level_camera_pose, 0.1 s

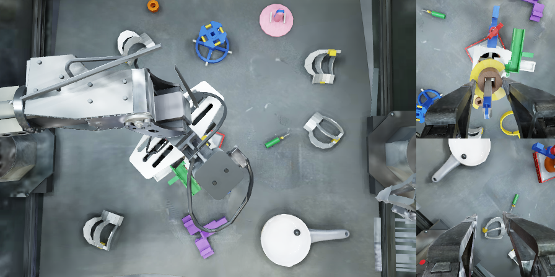R 297 476 -76, -41 89 -18, -78 -24 58, 30. L -27 489 23, 20 96 -17, -69 2 -72, 31. Camera 721, 0 100 6, 100 0 0
R574619231459589482422476558030 L493622256520596483431502428031

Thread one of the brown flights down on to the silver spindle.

L493621255522596483431503428000
